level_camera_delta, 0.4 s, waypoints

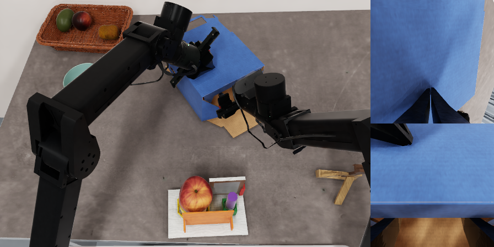R 87 637 470, -45 47 76, 86 1 50, 61. L 37 576 502, 59 73 34, 65 -68 33, 0. Camera 710, -5 87 50, 100 5 0

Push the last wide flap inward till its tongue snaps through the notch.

R504499492502501501499 L497515494495500503500
